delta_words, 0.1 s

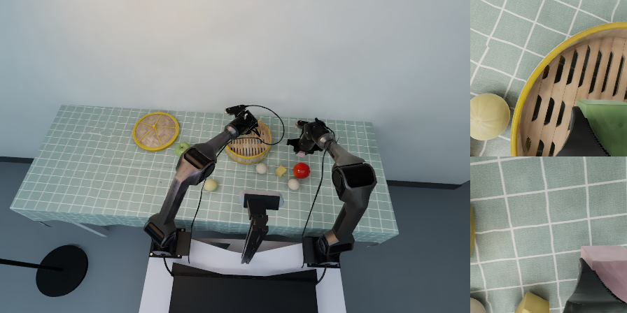R 300 944 544, 4 99 16, 98 0 -22, 31. L 31 934 639, -9 91 39, 97 -2 26, 31. Camera 1024, 1 88 48, 100 -1 0

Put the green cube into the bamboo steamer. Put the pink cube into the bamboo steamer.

R right 0 close 5 L right 1 down 26 away 23 cw 4 tipleft 1 close 4
